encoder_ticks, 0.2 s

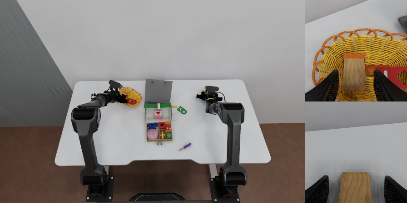R joints 2 138 -75 16 -35 -6, 570 -323 15, 87 -12 -49, -14 -99 -2, 57. L joints 2 120 -70 -88 21 106, 508 238 70, 64 -31 -70, -44 -90 0, 42. Camera -156 42 1027, 54 0 -84, 1 -100 0
2073,3618,1197,2224,1655,1984,57,2069,3414,1252,1048,2284,3255,42

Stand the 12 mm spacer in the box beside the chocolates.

2072,3618,1195,2225,1668,1974,57,2069,3414,1252,1048,2284,3255,43
